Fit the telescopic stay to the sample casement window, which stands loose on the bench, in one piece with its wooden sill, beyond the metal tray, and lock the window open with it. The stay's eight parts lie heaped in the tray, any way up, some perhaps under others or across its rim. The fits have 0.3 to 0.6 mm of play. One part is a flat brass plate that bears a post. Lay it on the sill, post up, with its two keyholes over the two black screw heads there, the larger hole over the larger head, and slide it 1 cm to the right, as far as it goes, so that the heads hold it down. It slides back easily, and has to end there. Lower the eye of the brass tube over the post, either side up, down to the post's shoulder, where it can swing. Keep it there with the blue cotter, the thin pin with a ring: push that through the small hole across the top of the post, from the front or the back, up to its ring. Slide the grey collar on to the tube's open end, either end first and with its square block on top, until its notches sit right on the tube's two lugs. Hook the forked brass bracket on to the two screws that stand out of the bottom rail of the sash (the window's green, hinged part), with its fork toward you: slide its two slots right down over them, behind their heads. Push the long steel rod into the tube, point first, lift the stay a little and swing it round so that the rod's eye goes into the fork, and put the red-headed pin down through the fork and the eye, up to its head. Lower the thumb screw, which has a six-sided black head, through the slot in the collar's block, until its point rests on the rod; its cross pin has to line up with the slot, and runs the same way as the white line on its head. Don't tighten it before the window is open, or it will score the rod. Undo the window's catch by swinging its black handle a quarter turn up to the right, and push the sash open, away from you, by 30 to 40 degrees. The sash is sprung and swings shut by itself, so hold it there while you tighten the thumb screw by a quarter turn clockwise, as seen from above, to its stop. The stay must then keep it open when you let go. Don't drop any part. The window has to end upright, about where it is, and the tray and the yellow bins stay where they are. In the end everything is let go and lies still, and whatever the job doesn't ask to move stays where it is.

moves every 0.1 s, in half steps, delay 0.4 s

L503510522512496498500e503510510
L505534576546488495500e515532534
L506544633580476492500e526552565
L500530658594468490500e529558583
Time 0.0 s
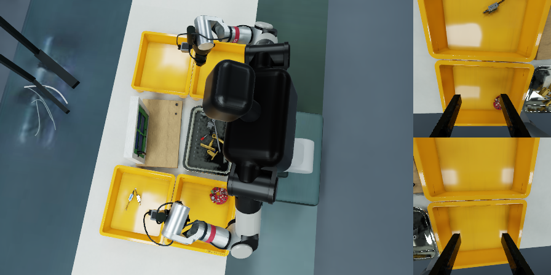C578 R494822417494600506521496598064e559777417 L465822232491600504513498599063e530780213

L489508643588466493500e526548581
L487496591560474495500e519530556
L495498533524490496500e506512523
L497500505
hold
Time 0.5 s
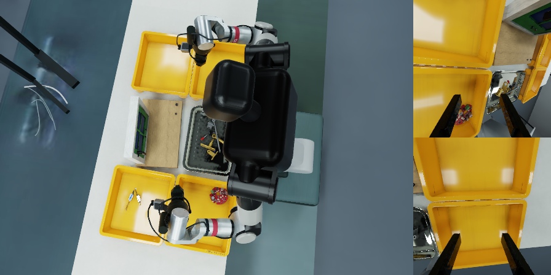C578 R494822417494600506521496598064e559777417 L466829259491582556494443582063e534788225

hold
hold
R495500491e496502499
R479504469494500503500e484504498
R458504436489498508500e469510495
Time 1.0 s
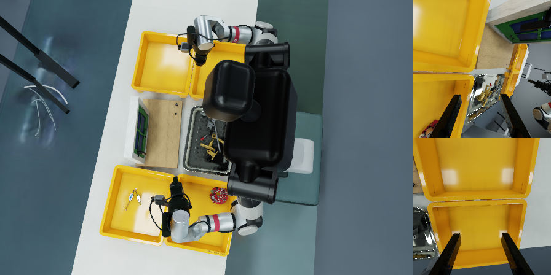C578 R494822417494600506521496598064e558778417 L465829267488571569487430570063e536792231

R443504403485498508500e452514491
R437500376481496509500e439514487
R436496356479494509500e431512484
R444490343479492507500e422508481
R459484336479492505500e420502480
R475482338480492503500e420498478
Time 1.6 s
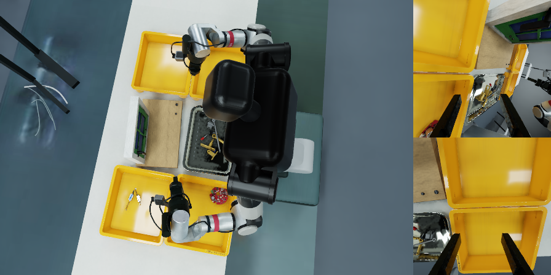C578 R485822401490599497521505598064e551779416 L465828267488571570487429570063e536792231

R491482348484490500500e421494475
R505482362488490498500e423488475
R519486382491492495500e432484476
R526490403493492495500e442484478
R525494427497494496500e455486483
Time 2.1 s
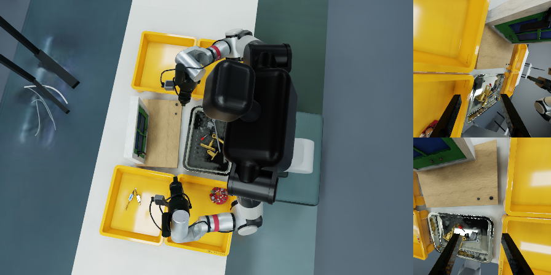C578 R474820360486597478517524596064e531780411 L465828267488571570487429570063e536792231

R521496450e465488485
R514498470500496498500e481492493
R504498489e493496497
hold
hold
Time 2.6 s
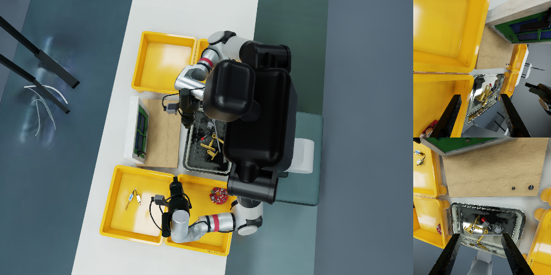C578 R479817335491596472514529595064e516777406 L465828267488571570487429570063e536792231

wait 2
R503500493e498500498
R513502478e489498492
R526504460499498496500e477494483
R538506446499496494500e466488475
R550510442503494493500e457482470
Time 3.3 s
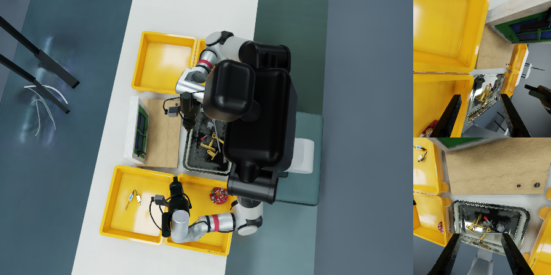C578 R480817332492596471513529595064e513776404 L465828267488571570487429570063e536792231

R561516446507494493500e450478463
R566522456511494492500e449472459
R570528471515496494500e449468457
R567534488518496497500e453464459
R562536507520496499500e458462460
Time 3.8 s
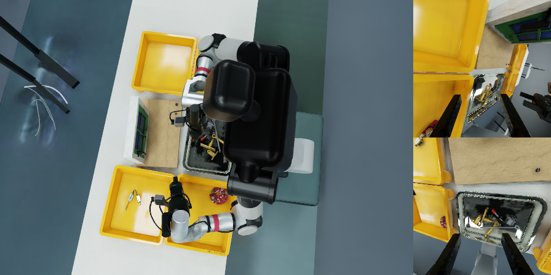C578 R490819321497596473513527595064e506773399 L465828267488571570487429570063e536792231

R550536521520500501500e462462463
R539534531520500501500e469466468
R527530534518500501500e476470473
R517524530515502504500e483476480
R507514519509502503500e490486487
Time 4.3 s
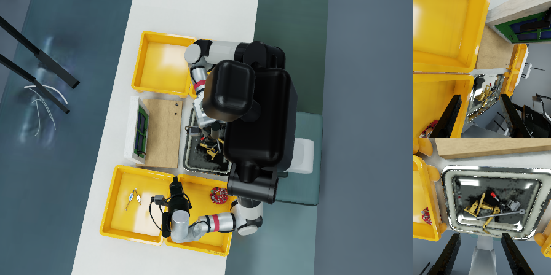C578 R507827317502599488513512598064e494765388 L465828267488571570487429570063e536792231

R501504508e495494497
hold
hold
hold
hold
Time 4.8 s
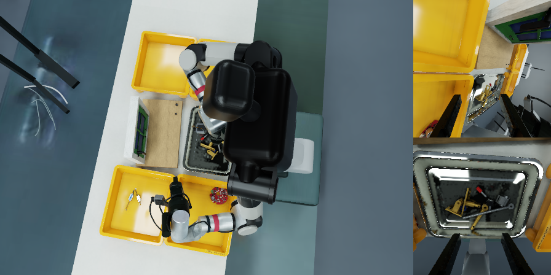C578 R512833323500600500515500599064e489759383 L465828267488571570487429570063e536792231

R500502498498498500500e500502502
R495510491492494501500e505506509
R487518482486490502500e511512521
R478526477481486505500e516518528
R471530472475482510500e522520537
R468532476474476514500e529522544
R466534479472470518500e534524550
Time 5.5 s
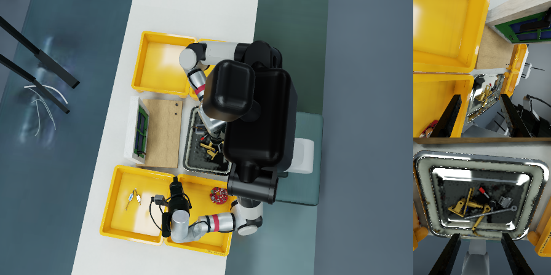C578 R511834322500600496511505599064e490759385 L465828267488571570487429570063e536792231

R466534487473468524500e540524553
R469532495476464530500e545522554
R476530504479458534500e549520553
R486528512483456535500e550516553
R495528521487456536500e552512549
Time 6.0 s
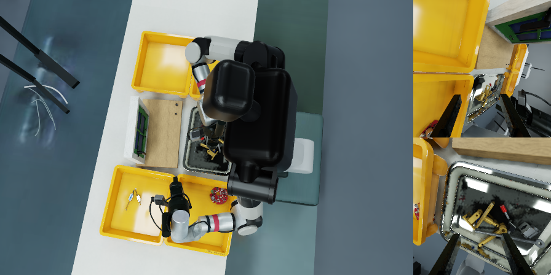C578 R503841314490595470484529595064e496764395 L465828267488571570487429570063e536792231

R508524523491454536500e551510545
R520522527495454535500e549506541
R527520528497458533500e544502536
R532518527498462527500e539500531
R532514524499468522500e534500525
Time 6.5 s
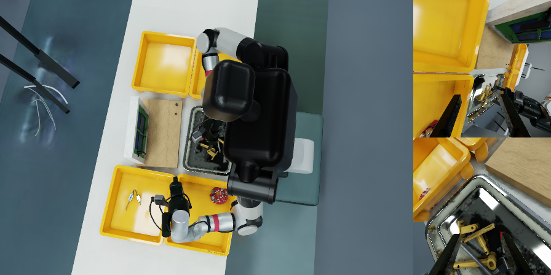C578 R498848315478582447437530572064e509768408 L465828267488571570487429570063e536792231

R527512518500478516500e525500518
R518508511499488508500e514498510
R507504507e505498505
R501502504
hold
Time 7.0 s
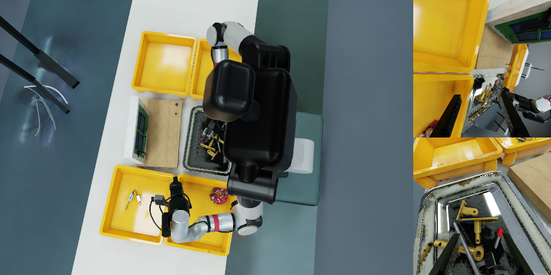C578 R505851321479574436410511543064e518769416 L465828267488571570487429570063e536792231

hold
hold
R499506496502500502468
R500512490503500504468
R502514484501500504482
R502514486501502504500
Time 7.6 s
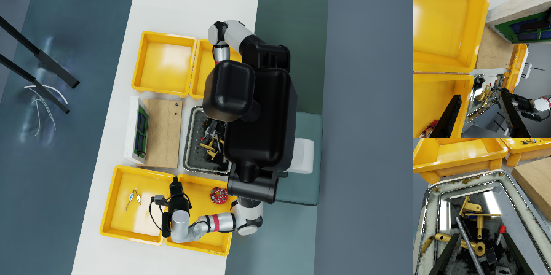C578 R506852322479573435409509540064e520769417 L465828267488571570487429570063e536792231

R498514486
R498514484
R494512485
R496512484
R496508488
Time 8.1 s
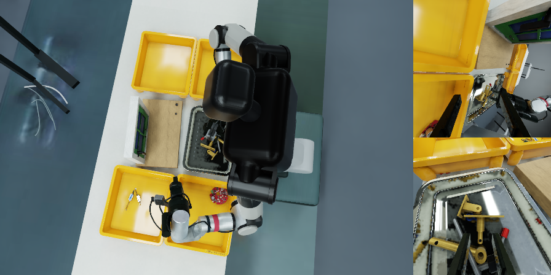C578 R506855320477574437409506541032e521772415 L465828267488571570487429570063e536792231

R499504490
R499504492
R499504492
R499502494
R499500496
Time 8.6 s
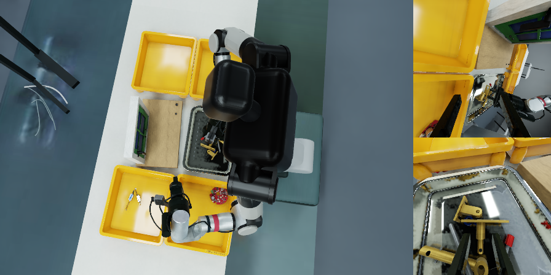C578 R505858317476574437409506541032e521775412 L465828267488571570487429570063e536792231

R499498496500500500468
R499498496500500500468
R501498496498500500484
R501498496498500500486
R500500498500500500485
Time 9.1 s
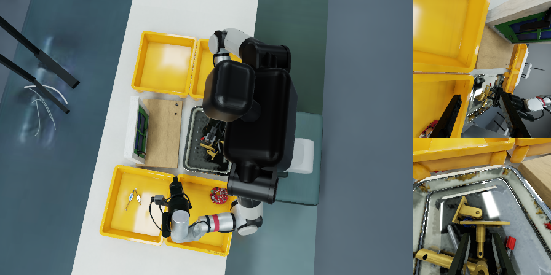C578 R505859316476574437409506541024e521776411 L465828267488571570487429570063e536792231

R498500498500500500485
R500494498
R502490500
R500480502
R499476504
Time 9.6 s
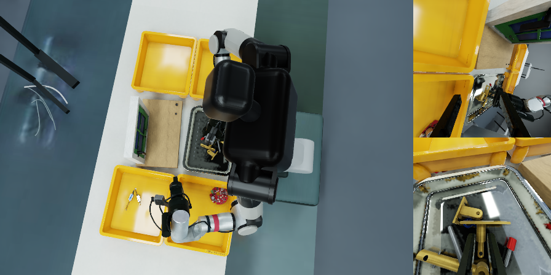C578 R505859316476574437409506541016e521776411 L465828267488571570487429570063e536792231

R498456500
R500440502
R500460500
R500490502
hold
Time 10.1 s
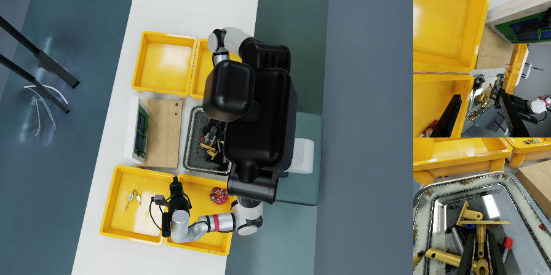C578 R505854316476574436409506541016e519774412 L465828267488571570487429570063e536792231

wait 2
R494500503502504500490e498498500
R476494502501514496490e491498495
R456488501500528490490e484498490
R438480501502542486490e480498485
R432472502501552482490e475498480
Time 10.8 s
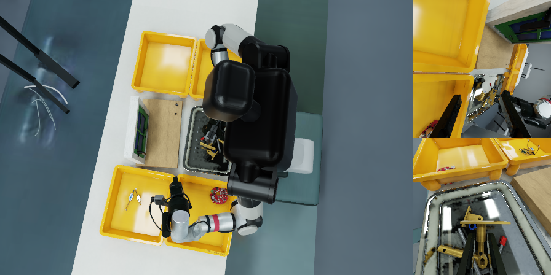C578 R505848316476574437409506541016e517770414 L465828267488571570487429570063e536792231

R430466505501560480490e470496478
R435462510501564478490e468494475
R443456511499564478490e468492475
R451452513499562480490e468490475
R464452516499558482490e468488475
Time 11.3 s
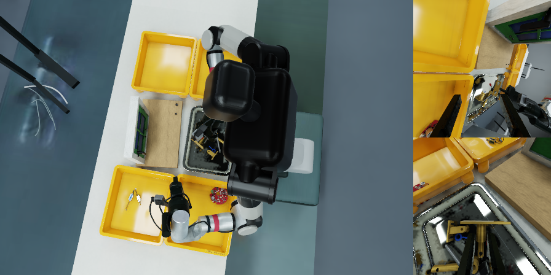C578 R491844318465579450432516572016e512769411 L465828267488571570487429570063e536792231

R476454516500554484490e472488476
R484458517500548488490e476490477
R490462514501538492490e481492481
R495470509501526494490e486492486
R496482503499514496490e491494491
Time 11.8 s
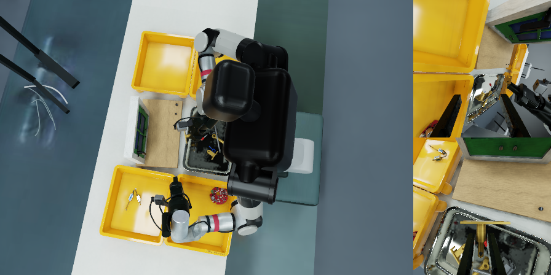C578 R479834324460588474489523597016e504767404 L465828267488571570487429570063e536792231

R498492500e495498497
hold
hold
hold
hold
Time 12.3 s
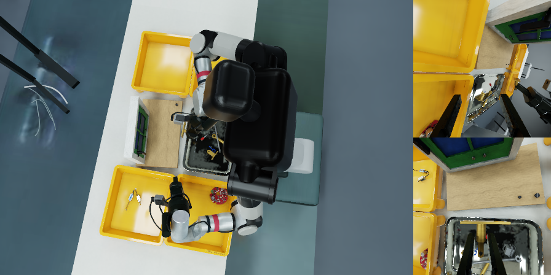C578 R478827327461591485516522596016e500765401 L465828267488571570487429570063e536792231

R494500501500502500490e500502498
R482502501500506498490e499504496
R468508503501512496490e501508492
R456510503499518494490e500512486
R446512506499524490490e502512486
R439514511496528484490e504516483
R437516514493532481490e506518483
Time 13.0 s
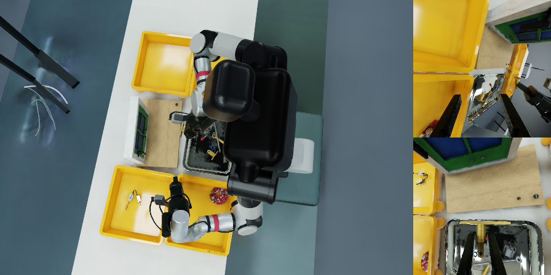C578 R475827327461591487519522596016e500766400 L465828267488571570487429570063e536792231

R438518517489536477490e505518481
R446520518484540474490e505518479
R453524521481542470490e507520479
R465526520477540465490e507520477
R474526518472542464490e509520478
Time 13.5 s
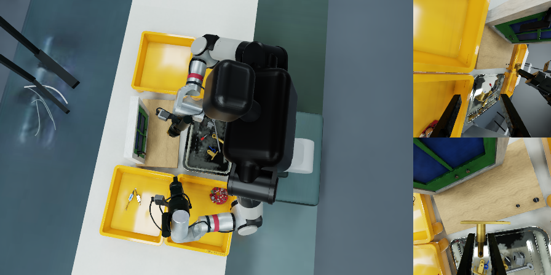C578 R460830330471595492545521587016e501769396 L465828267488571570487429570063e536792231

R484528513468542464490e509520480
R493528507466540465490e511518482
R501528504464538465490e509518482
R506526499465536469490e512516484
R510522497468532473490e510514486
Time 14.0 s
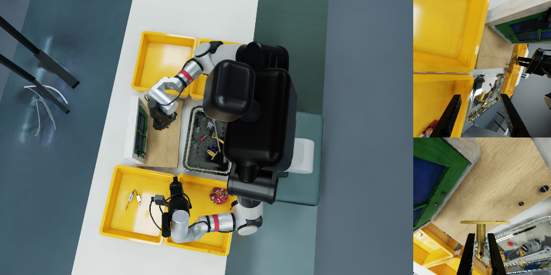C578 R450836336495597478579517559016e502774391 L465828267488571570487429570063e536792231

R511518492470528476490e508512487
R509514493477524479490e506510489
R509510495481516485490e505506491
R505506495489508492490e503504495
R503504495495504497490e502502498
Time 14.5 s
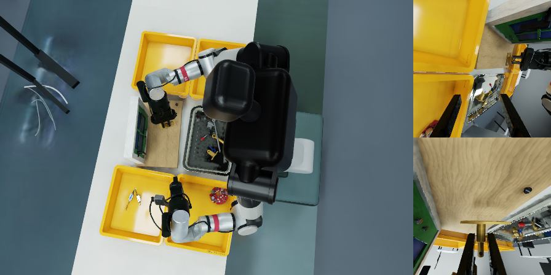C578 R450842336510585448596505527016e505778387 L465828267488571570487429570063e536792231

R501500496
hold
hold
hold
R502502498
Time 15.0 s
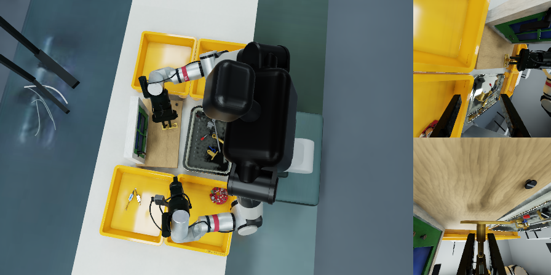C578 R451844335512578438599498516016e506779386 L465828267488571570487429570063e536792231

R502504498
R504506497502502500490
R504506497
R504506497
R502504498500502502490
R502504500
R502506500
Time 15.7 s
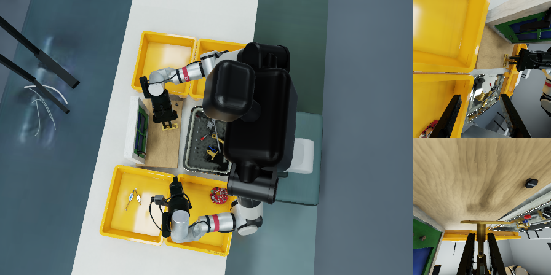C578 R452845335511578438599498515016e506780386 L465828267488571570487429570063e536792231

R500506500502500502490
R502506500
R504504497502502502490
R504504497
R502506500
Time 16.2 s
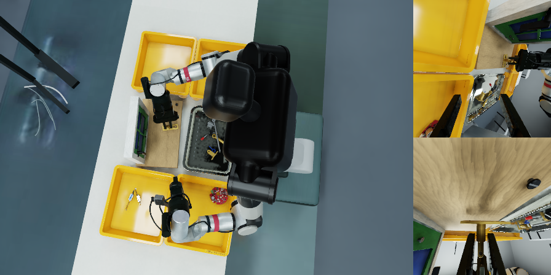C578 R452846335510578438599499514016e508781386 L465828267488571570487429570063e536792231

R500506502
hold
R500504498e495494507
R500506498e495494505
R499504504
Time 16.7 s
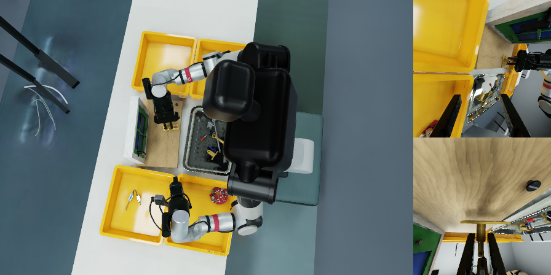C578 R453847335508579439599499513016e509781386 L465828267488571570487429570063e536792231

R498502502
R498504502
R498504500
R498504500
R498504500
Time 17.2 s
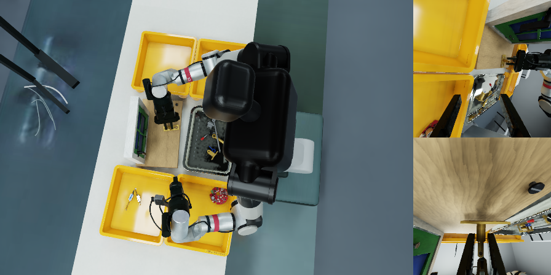C578 R453848334509579439599499513016e508781387 L465828267488571570487429570063e536792231

R500500500
hold
hold
hold
hold
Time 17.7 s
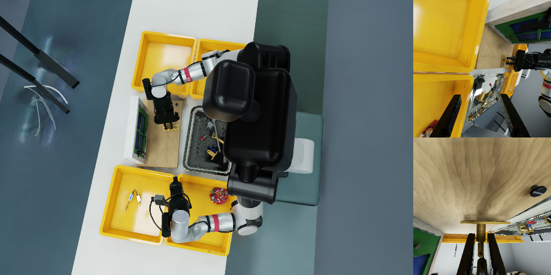C578 R453848335508579439599499513016e508781386 L465828267488571570487429570063e536792231

R500500500500500500514
R500500500500500500509
R500500500500500500506
hold
hold
